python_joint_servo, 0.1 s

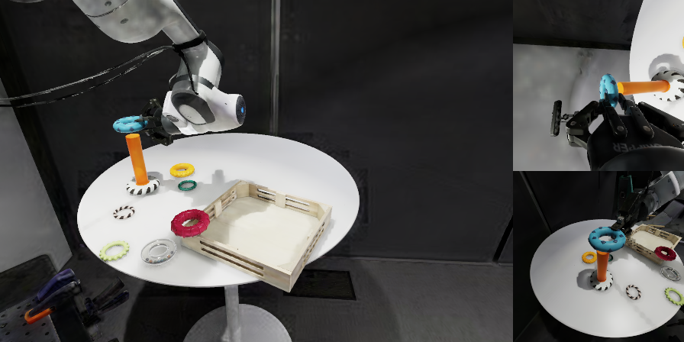R joints 0 37 13 -103 68 98 133, 520 357 230, -36 90 -24, 9 -23 -97, 28. Camera 184 -484 528, 61 64 -48, 72 -69 -1
arm.servo_j([0.008, 0.638, 0.220, -1.802, 1.179, 1.716, 2.319])
arm.gripper.move(0.028)

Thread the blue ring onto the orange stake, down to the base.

arm.servo_j([0.015, 0.654, 0.222, -1.787, 1.187, 1.720, 2.317])
arm.gripper.move(0.000)
